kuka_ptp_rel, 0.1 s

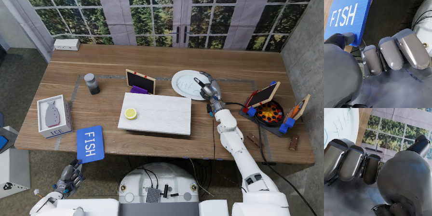R joints -47 -29 -22 -72 35 17 3, 664 -199 136, 49 86 9, -76 38 53, 95, tips -71 -105 234, -75 -221 233, -25 -143 134, -4 -144 128, 9 -151 122. L joints 113 11 -29 -127 -70 35 19, 283 364 12, 83 -55 -10, -10 4 -99, 4, tips -74 152 217, -73 163 217, -40 140 131, -21 144 128, -4 149 121. Camera -2 -2 986, 50 -2 -86, -1 -100 1

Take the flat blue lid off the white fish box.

L: PTP_REL {A1 -0.21, A2 0.03, A3 0.30, A4 0.55, A5 0.42, A6 -0.27, A7 -0.30}
L: GRIP(0.0)
